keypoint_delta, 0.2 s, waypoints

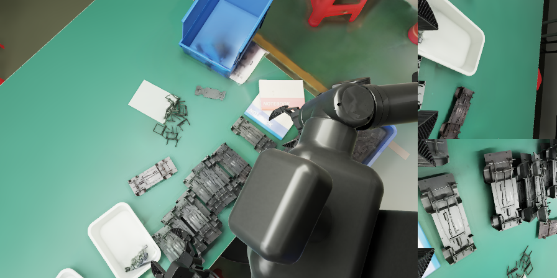R 261 1127 263, -61 76 -22, -47 -12 88, 105. L -156 1003 -136, -69 58 43, 52 -2 86, 105. Camera 1224, 0 98 21, 100 0 0

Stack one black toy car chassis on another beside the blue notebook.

R563504468541494478507517458
